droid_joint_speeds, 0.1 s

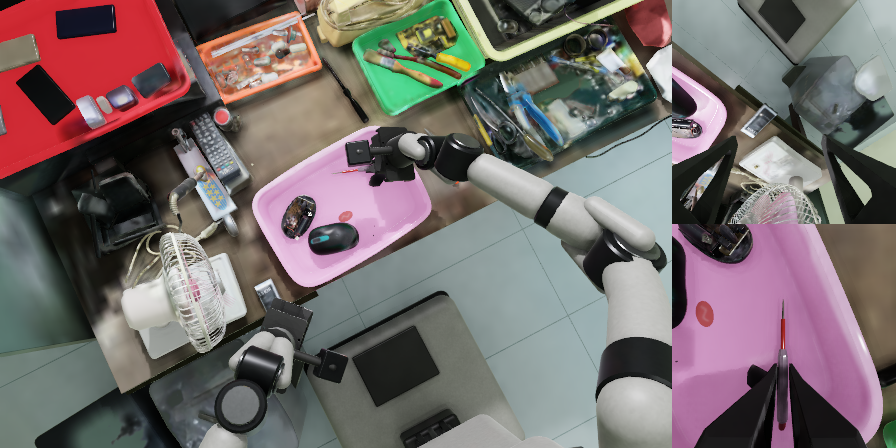R joints -33 34 -44 -81 5 27 -48, 520 -118 16, 16 48 -86, 95 -31 0, 13. L joints -43 83 -62 -141 -29 4 -71, 296 174 143, -3 -1 -100, -69 73 2, 89. Camera 320 58 1102, 12 -6 -99, -46 -89 0

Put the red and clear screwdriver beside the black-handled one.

[0.01, 0.00, 0.01, 0.00, 0.00, -0.01, 0.00, 1.00, 0.00, 0.00, 0.00, 0.00, 0.00, 0.00, 0.00, 0.00]
